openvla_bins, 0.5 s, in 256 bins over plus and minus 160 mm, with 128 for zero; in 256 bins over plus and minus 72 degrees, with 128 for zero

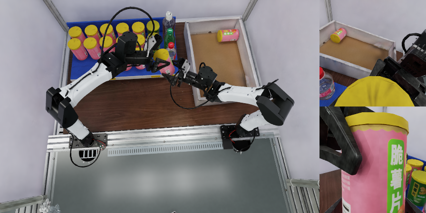R 36 -175 886, -89 -42 16, 45 -85 28, 72. L 22 -209 838, 92 -7 37, 28 80 -54, 68. Camera 1031, -1 -32 -95

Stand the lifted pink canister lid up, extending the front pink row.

145 137 125 128 128 128 247 115 128 124 128 128 128 167
